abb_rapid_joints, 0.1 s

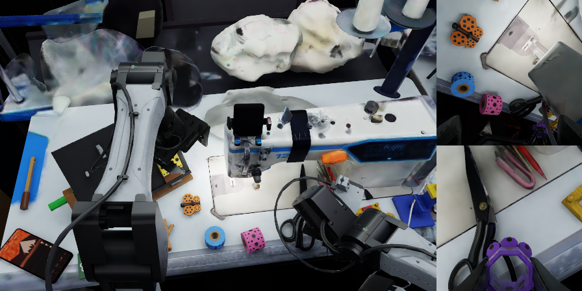R joints 37 50 29 -47 29 62, 198 -166 85, 56 -19 -80, -48 -87 -13, 31. L joints -7 100 101 -86 19 -48, 320 113 208, 4 -33 -94, 63 -72 28, 71. Camera -95 109 820, 58 -7 -81, -13 -99 0
T_ROB_R: MoveAbsJ [36.8,49.8,29.3,-46.6,29.4,62.0], vmax, fine, tool0;
T_ROB_R: g_MoveTo 31.1;
T_ROB_L: MoveAbsJ [-7.1,99.9,100.6,-85.6,19.1,-48.0], vmax, fine, tool0;
T_ROB_L: g_MoveTo 71.2;

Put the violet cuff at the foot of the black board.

T_ROB_R: MoveAbsJ [46.1,47.7,28.4,-42.9,37.8,71.3], vmax, fine, tool0;
T_ROB_R: g_MoveTo 15.9;
T_ROB_L: MoveAbsJ [-10.5,97.8,99.4,-93.2,24.9,-52.8], vmax, fine, tool0;
T_ROB_L: g_MoveTo 71.5;
